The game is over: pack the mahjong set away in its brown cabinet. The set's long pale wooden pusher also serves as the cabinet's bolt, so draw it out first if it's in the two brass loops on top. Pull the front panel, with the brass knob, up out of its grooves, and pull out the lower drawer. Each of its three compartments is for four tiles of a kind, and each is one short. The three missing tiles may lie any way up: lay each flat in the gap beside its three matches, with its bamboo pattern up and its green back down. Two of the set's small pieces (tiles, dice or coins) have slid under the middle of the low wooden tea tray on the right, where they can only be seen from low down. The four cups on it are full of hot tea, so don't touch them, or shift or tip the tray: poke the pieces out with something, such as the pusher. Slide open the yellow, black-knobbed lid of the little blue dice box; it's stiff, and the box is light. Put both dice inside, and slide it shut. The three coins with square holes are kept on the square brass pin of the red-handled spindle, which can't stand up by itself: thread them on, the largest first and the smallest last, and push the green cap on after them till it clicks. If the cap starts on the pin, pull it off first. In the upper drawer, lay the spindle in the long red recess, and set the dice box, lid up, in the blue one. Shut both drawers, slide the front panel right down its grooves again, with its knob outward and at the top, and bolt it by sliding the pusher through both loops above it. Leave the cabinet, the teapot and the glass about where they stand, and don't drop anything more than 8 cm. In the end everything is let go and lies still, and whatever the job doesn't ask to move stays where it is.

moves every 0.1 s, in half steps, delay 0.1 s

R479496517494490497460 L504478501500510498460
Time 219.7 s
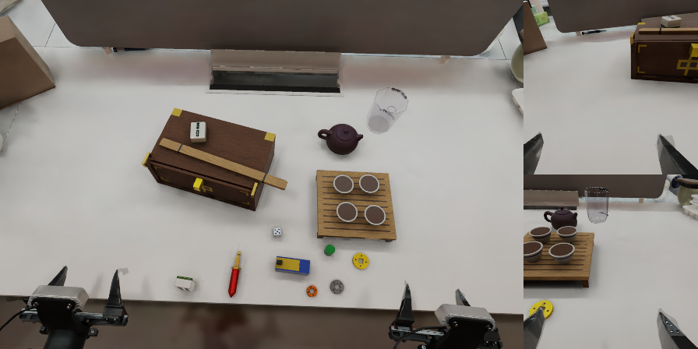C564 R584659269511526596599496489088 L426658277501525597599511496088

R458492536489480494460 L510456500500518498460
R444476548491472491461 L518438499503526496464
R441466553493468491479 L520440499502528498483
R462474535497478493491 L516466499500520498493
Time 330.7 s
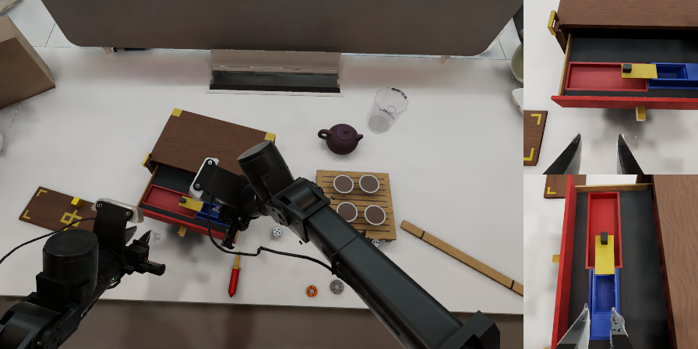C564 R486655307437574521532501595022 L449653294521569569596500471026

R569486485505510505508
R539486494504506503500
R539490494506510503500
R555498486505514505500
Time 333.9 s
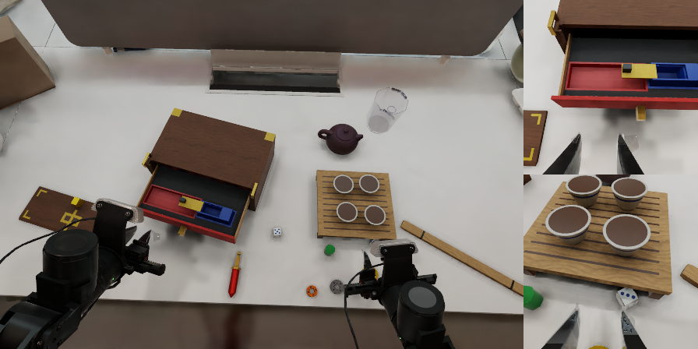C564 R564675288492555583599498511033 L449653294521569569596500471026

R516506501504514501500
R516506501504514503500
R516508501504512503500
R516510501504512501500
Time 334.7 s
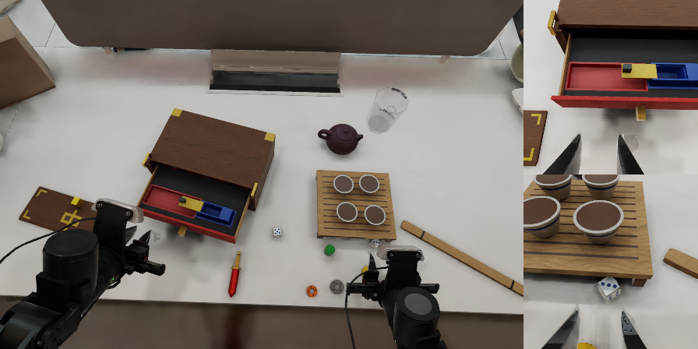C564 R568678288500553585600500500033 L449653294521569569596500471026

R504500501
R504500501
hold
hold
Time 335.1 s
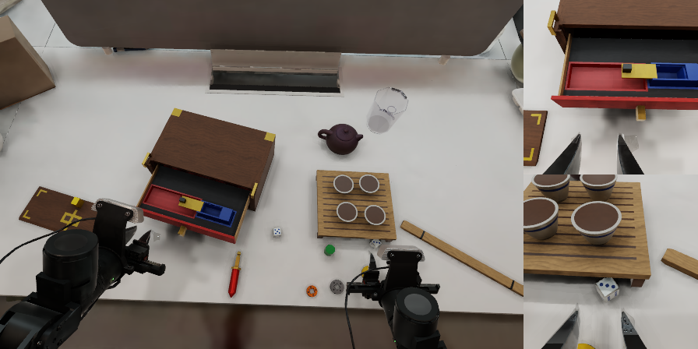C564 R568678288501553585600500499033 L449653294521569569596500471026

hold
hold
R503514523 L518500501498498500500
R503528545 L538500502496494499500
R501518547 L544498505494490499500
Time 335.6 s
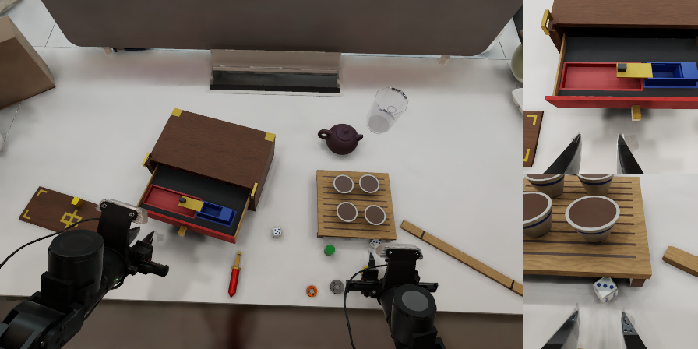C564 R569681290502554584600499498033 L452653293521570569596500470026

R498504536 L540498506496486501500
R497500522 L538498506496486501500
R498502514 L538498506496486499500
R497500508 L538498506496486499500
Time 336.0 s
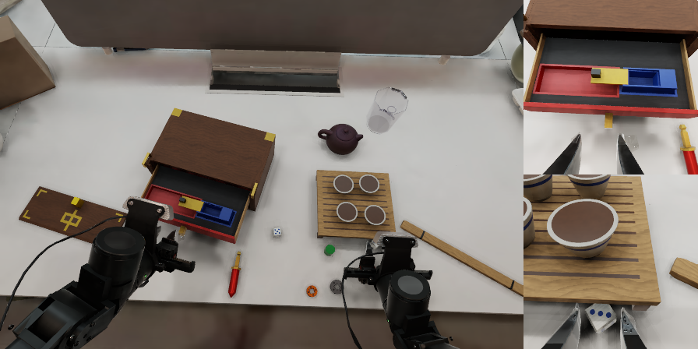C564 R569683296502553585600500498033 L461653294518572567597499475026

R497498504 L538498506496486499500
R498498502500498500468 L538498506496486501500
R498498502500498500468 L538498506496486501500
R498498502500498500478 L538498506496486501500
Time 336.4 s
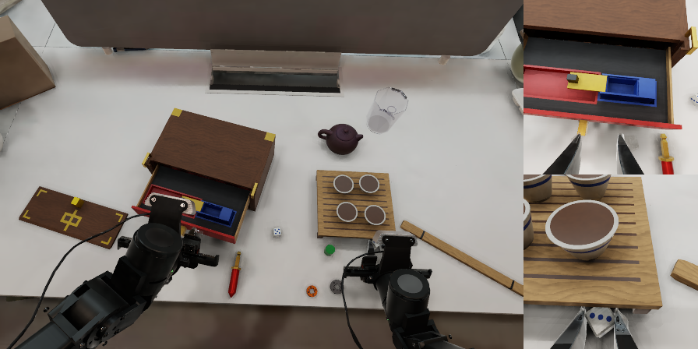C564 R569683296502553585600500498023 L470653295514574566598499480026

R498498502500498500478 L538498506496486501500
R503498482500498500478 L536498506496486501500
R510498465 L536498506496486501500
R524502461 L536498506496486501500
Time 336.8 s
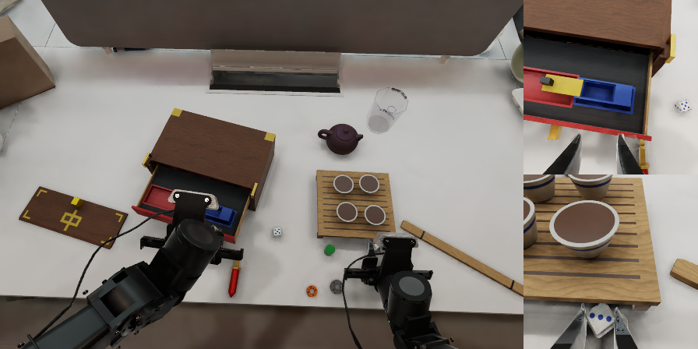C564 R569683294501553585600500498023 L479653295510576564599498486026

R533502469 L536500506496486501500
R521500483 L536500504496486501500
R505498495 L536500504498486502500
R498498500500498500514 L536500504498488502500
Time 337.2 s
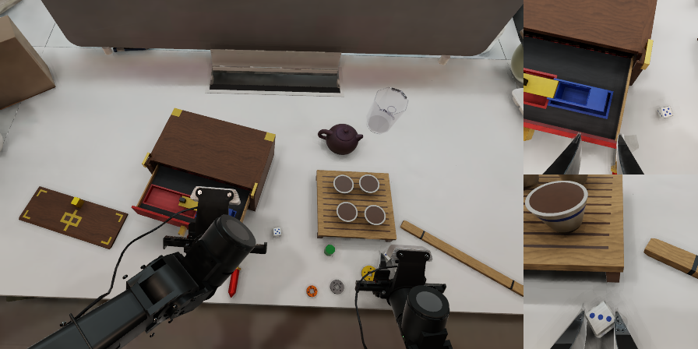C564 R574683289502553585600500498023 L488653296507578562600498492026

R498500500500498500512 L536504506495486503500
R500478488498500500509 L534508505495486503500
R498454475 L532514503495486503500
R503466478490486496500 L530518505497486504500
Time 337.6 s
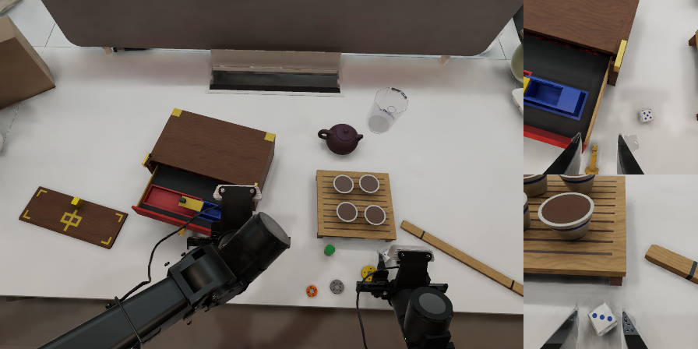C564 R574679288501551586600500499034 L497654297503580559600498498026

R506494485481474493500 L530518505497486504500
R502504488477462492500 L528522504497488504500
R498500489479458495500 L526526504498488502500
R498498489481458495500 L523528506497488504500
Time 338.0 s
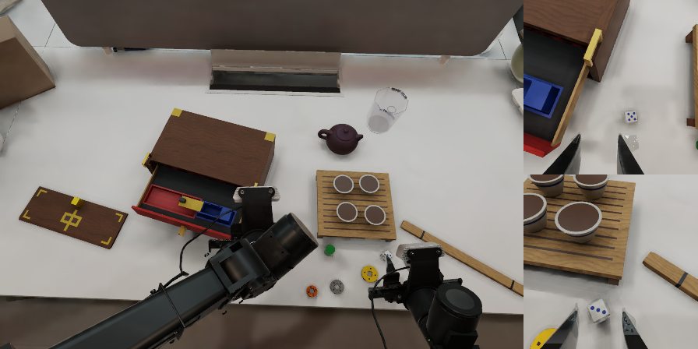C564 R576675286490559580599498514034 L505659297500582557600498503026

R496496489481458495500 L523528506497488504500
R495500491486472496500 L510516504499490504500
R494502489488476498500 L508514503500492502500
R497500491488476498500 L509514506500492502500
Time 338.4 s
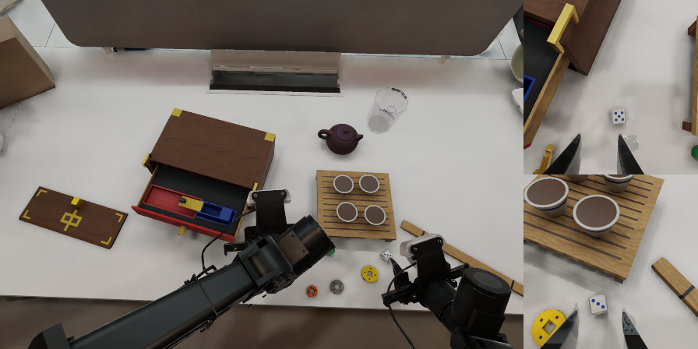C564 R576673286476566571594497534034 L510664297497584554600499508026

R499494494488474498500 L512518504499492504500
R495498491492482499500 L504510501501494504500
R493500491492486501500 L502506502501494504500
R495500493492486501500 L501506504502494502500
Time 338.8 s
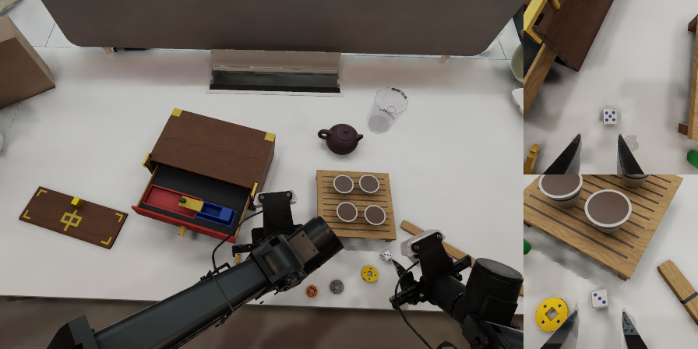C564 R577672285470570564589497545034 L513667298495585553599499511026

R497498495494484501500 L501510504501494504500
R497498493494484501500 L504510503501494504500
R495498493492484501500 L504508503501494504500
R495496493494486501500 L502506502501494504500
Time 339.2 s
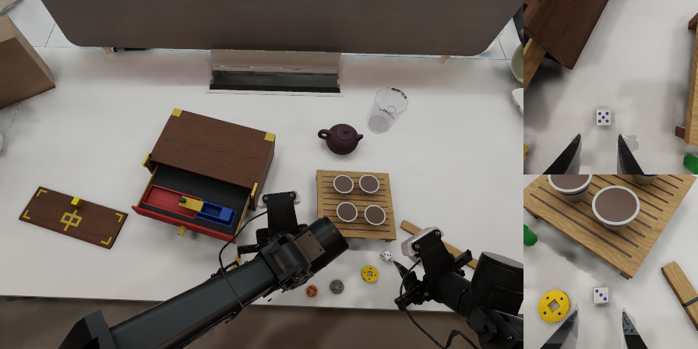C564 R577672285466573559585498552034 L515670298494585552599499513026

R495498493495492503500 L497502504
R495500495497496504500 L493498503
R492500497 L491498503
R494500497 L491496503
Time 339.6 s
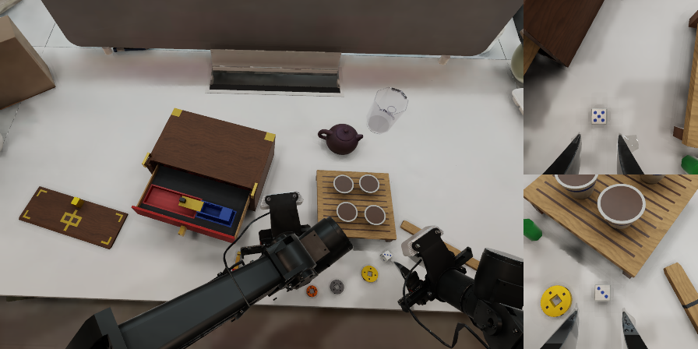C564 R577672285464574556583498556034 L516671298493585552599499514026

R494500497 L491496503
R494500497 L491498503
L493498503
L498498502
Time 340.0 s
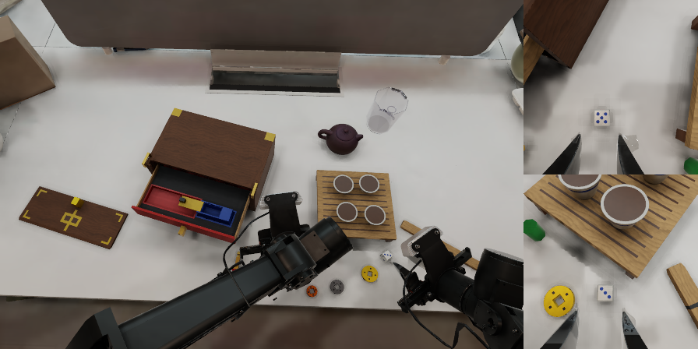C564 R577672284463574556583500556034 L515670298492585553599500515026

hold
hold
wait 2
L499518506490500498500
L498534514478500497500
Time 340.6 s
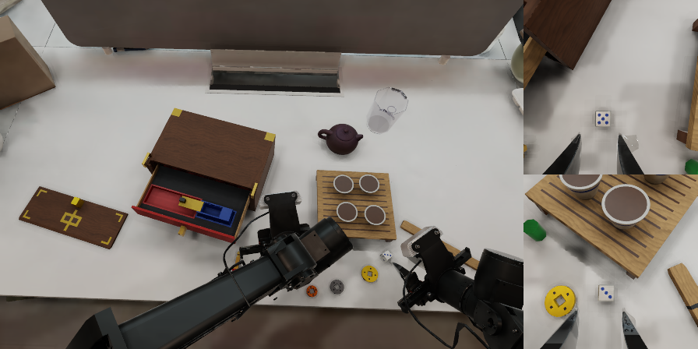C564 R577672284462574556583500556034 L515670298491585553599501515026

L498544516471502493500
L496546514470502495500
L501536506480502497500
L504530501490504498500
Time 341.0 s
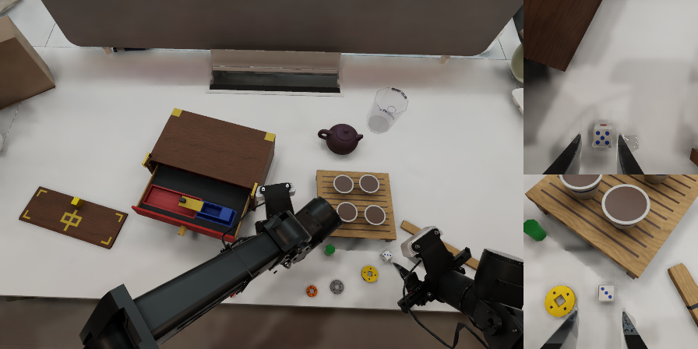C564 R577672284462574556583500556034 L514678302492592540599501517026

L504518499496504497500
L506512501
L504508499
L504506499
